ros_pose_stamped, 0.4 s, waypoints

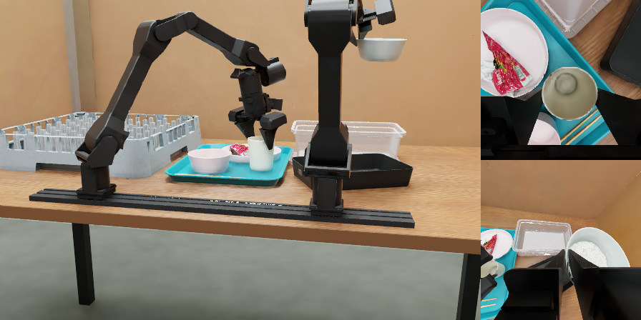R 324 -298 343, 73 -22 -65, -7 -97 25, 4. L 337 -58 78, 17 -15 -97, -67 -74 0, 69. Camera -877 -260 319, 95 20 -23, 21 -98 0
right_pose: {position: {x: 0.3238, y: -0.2985, z: 0.3434}, orientation: {x: 0.908, y: 0.021, z: 0.397, w: 0.129}}
right_gripper: {position: 0.0037}
left_pose: {position: {x: 0.3370, y: -0.0579, z: 0.0778}, orientation: {x: 0.926, y: -0.360, z: 0.106, w: 0.039}}
left_gripper: {position: 0.0688}

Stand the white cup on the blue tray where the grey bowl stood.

right_pose: {position: {x: 0.3237, y: -0.2985, z: 0.3432}, orientation: {x: 0.909, y: 0.020, z: 0.396, w: 0.129}}
right_gripper: {position: 0.0000}
left_pose: {position: {x: 0.3375, y: -0.0590, z: 0.0763}, orientation: {x: 0.926, y: -0.360, z: 0.107, w: 0.039}}
left_gripper: {position: 0.0860}
